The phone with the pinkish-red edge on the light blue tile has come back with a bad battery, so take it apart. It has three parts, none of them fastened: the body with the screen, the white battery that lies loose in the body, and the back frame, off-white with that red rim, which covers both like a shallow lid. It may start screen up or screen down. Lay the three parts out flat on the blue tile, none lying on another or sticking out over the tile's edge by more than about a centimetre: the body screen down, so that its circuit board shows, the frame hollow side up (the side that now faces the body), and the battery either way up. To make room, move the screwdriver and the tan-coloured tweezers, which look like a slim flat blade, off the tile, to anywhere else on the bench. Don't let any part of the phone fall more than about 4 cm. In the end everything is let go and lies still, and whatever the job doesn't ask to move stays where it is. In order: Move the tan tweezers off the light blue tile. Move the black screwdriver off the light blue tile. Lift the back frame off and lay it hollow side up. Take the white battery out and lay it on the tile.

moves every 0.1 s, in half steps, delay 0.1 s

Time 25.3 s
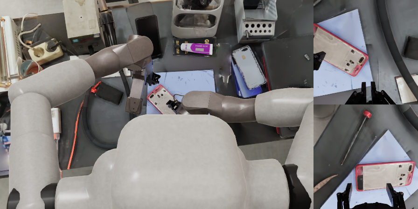C579 R519827305489599511430484570069e597722291 L495825331506600494405507532009e436715295

L501530508506546503492
L497520508504530502492
L498510504502516502500
L498504502
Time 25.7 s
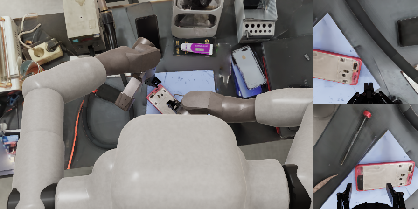C579 R519827305489599511430484570069e597722291 L495830332504600496416505554000e442714297

hold
hold
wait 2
R498516502 L504514498
R495530506 L511530493
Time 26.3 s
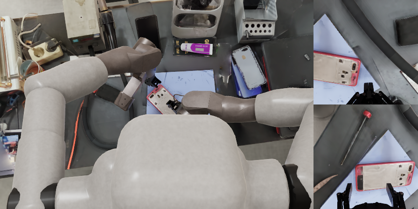C579 R519828305489599512431484570069e596723291 L496831332503600496417505555000e444715297

R498532502 L509534491
R498528500 L503530492
R498520498 L498520500
R498512498 L498512498
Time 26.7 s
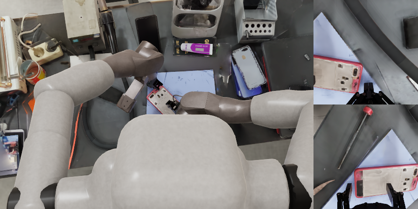C579 R519833306489599512430484570069e594725290 L497837331503600496417505555000e448717296

R498508498 L500508498
R498506498 L500508498
R498506500 L502508498
R498506500 L500508498
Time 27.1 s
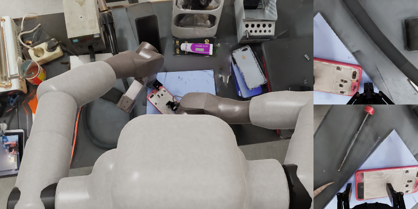C579 R519835306489599512430484570070e594725290 L497838331503600496417505555000e449717295

R498506500 L500504498
R500506498 L500504498
R500506498 L500504498
R502506496 L498504498
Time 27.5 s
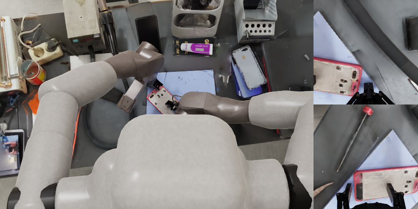C579 R519835306489599512431484570071e593725290 L497838331503600496416505555000e450718295

R502504496 L498504496
R502504496 L498504496
R500506496 L498504496
R500506496 L498504496
R502504496 L498504496
R502504496 L498504496
R502506496 L498504496
R500506496 L498504496
R502504496 L498504496
R500500496 L499498494
R500494496 L499490494
R498494498 L503492494
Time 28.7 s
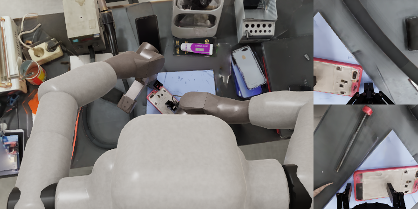C579 R518834305489599511431484570071e593725290 L497837330503600496417505555000e449718295

R496498504 L506496497
R493502507 L507500493
R491502509 L509500491
R493500507 L507502491
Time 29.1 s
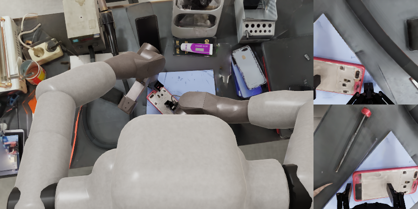C579 R518834306489599511430484570071e593725290 L498837330503600496417504555000e448717295

R495500506 L505502494
R512498505500488502500 L510502485500484498500
R526498505500476502500 L514502477498470498500
R539500508502474500500 L519502468496466498500
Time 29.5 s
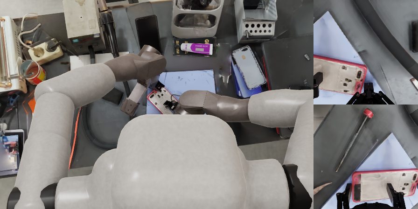C579 R520834306487599509425484564071e594724291 L499837329503600498411504546000e447719294

R536498506504474500500 L521500468498464498500
R536498506502472500500 L522502466498466496500
R534498505502472500500 L522502464496466496500
R535498510504474502500 L522502464496466498500e487532467
